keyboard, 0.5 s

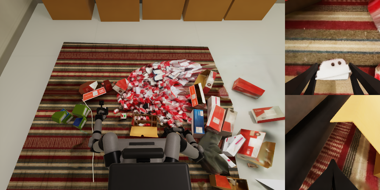R 182 1399 324, -81 48 -34, -38 1 92, 0. L -367 1409 600, -2 75 66, 100 1 2, 54. Camera 1460, 1 88 47, 100 -1 0

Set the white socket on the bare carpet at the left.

L> d2 f30 w2 z30
